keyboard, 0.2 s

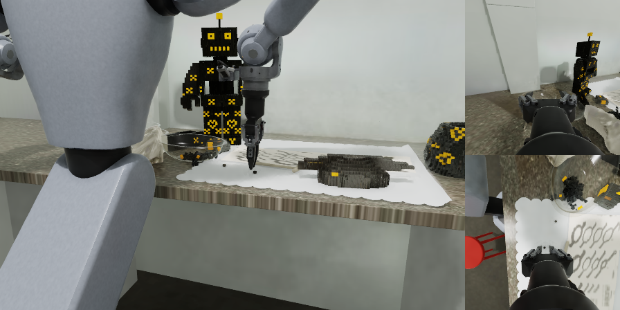R 51 244 895, -3 100 1, 29 0 96, 25. L -464 49 1199, 50 29 81, 85 1 -53, 90. Camera 270, 0 24 97, 100 0 0

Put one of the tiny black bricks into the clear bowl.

R> a1 f4 e5 x1
